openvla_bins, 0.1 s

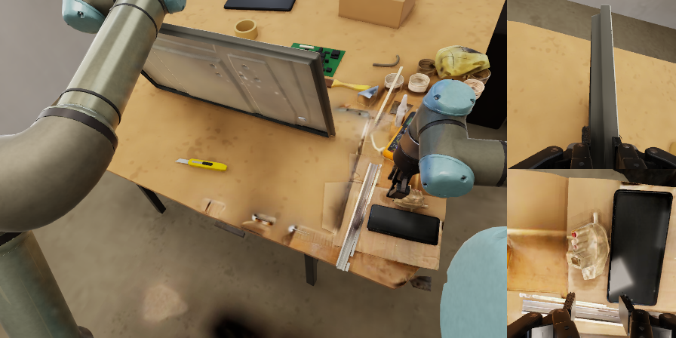R 343 42 856, 2 53 85, -30 81 -50, 48. L -339 -383 913, -14 11 98, 40 -90 16, 21. Camera 851, -15 -57 -81

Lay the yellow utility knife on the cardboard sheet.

105 127 133 129 128 127 140 130 123 129 125 127 129 1
